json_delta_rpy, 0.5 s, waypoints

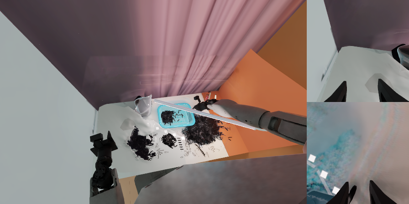R 447 -528 14, 40 19 -90, 14 -98 -14, 26. L 421 192 331, 92 -8 -38, -8 -100 0, 39. Base. Head -26 58. Camera 179 27 915, 47 -22 -85, -42 -91 1

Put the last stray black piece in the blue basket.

{"right": {"position": {"x": -0.2, "y": -0.6, "z": -0.7}, "rotation": {"roll": -0.4, "pitch": 0.1, "yaw": -0.1}, "grip": 0.03}, "left": {"position": {"x": 0.0, "y": 0.0, "z": -0.1}, "rotation": {"roll": 0.0, "pitch": -0.1, "yaw": 0.1}, "grip": 0.44}, "head": {"pan": 0.0, "tilt": 0.1}}
